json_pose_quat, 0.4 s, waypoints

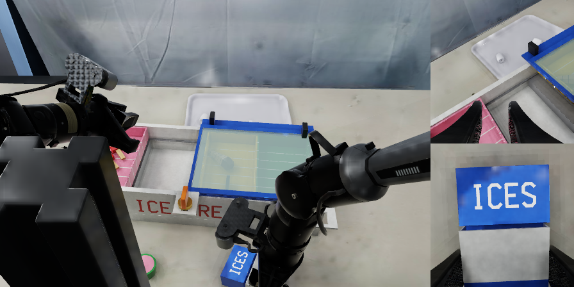R 163 -124 32, 6 12 -99, 93 -37 1, 63. L 363 122 191, 77 -42 -48, -57 -80 -20, 22. Camera -157 -48 592, 75 2 -66, 3 -100 0
{"right": {"position": [0.163, -0.124, 0.032], "rotation": [0.031, -0.826, -0.560, -0.057], "gripper": 0.063}, "left": {"position": [0.363, 0.122, 0.191], "rotation": [0.067, 0.804, -0.310, 0.503], "gripper": 0.022}}

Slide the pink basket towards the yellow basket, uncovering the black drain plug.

{"right": {"position": [0.163, -0.123, 0.031], "rotation": [0.031, -0.826, -0.560, -0.058], "gripper": 0.022}, "left": {"position": [0.387, 0.162, 0.165], "rotation": [0.011, 0.893, -0.198, 0.403]}}
